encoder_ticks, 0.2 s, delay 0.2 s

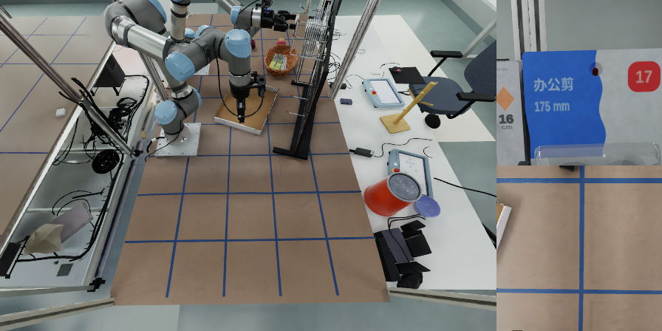R joints 53 -103 99 -87 -89 -37, 402 -504 357, 0 0 -100, 1 -100 0, 88. L joints -117 -114 -94 27 105 -1, 669 -40 493, 98 -21 -1, -21 -98 0, 82. Camera 433 -1113 997, -1 48 -87, 100 -1 -1
2649,882,3177,1060,1038,1623,88,713,755,980,2355,3239,2041,82

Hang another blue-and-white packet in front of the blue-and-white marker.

2649,882,3177,1060,1038,1623,88,713,734,1000,2362,3245,2039,42
